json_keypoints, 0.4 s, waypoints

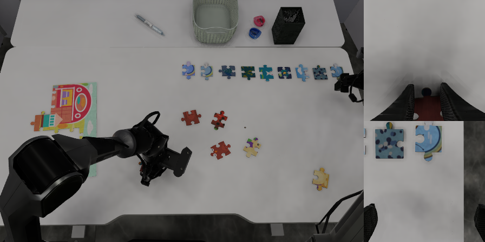R 502 -527 76, 36 2 -93, 3 -100 -1, 99. L 243 60 13, -2 -5 -100, -94 33 1, 24. Camera -5 0 863, 42 0 -91, 3 -100 2
{"right": {"points": [458.6, -529.3, 187.8, 500.0, -467.7, 76.3, 503.3, -586.6, 75.3]}, "left": {"points": [245.4, 65.6, 132.7, 222.0, 67.3, 13.0, 263.3, 52.9, 12.7]}}

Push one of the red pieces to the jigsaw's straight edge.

{"right": {"points": [458.7, -529.2, 192.8, 501.3, -468.6, 81.1, 504.3, -587.8, 81.3]}, "left": {"points": [253.2, 100.8, 132.3, 229.4, 102.2, 12.6, 271.0, 88.3, 12.2]}}
